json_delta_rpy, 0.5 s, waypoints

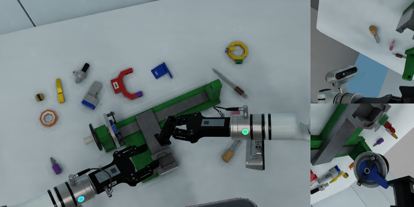R 287 -36 190, 31 91 -28, -66 42 62, 26. L 233 35 190, 22 -95 -23, 85 30 -42, 46. Camera 112 49 1063, 26 -7 -96, -26 -97 0

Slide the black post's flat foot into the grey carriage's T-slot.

{"right": {"position": {"x": 4.8, "y": -23.5, "z": -52.3}, "rotation": {"roll": -15.5, "pitch": -14.1, "yaw": 1.5}, "grip": 0.00}, "left": {"position": {"x": -10.6, "y": 7.8, "z": -46.4}, "rotation": {"roll": 13.2, "pitch": -9.2, "yaw": -5.1}}}
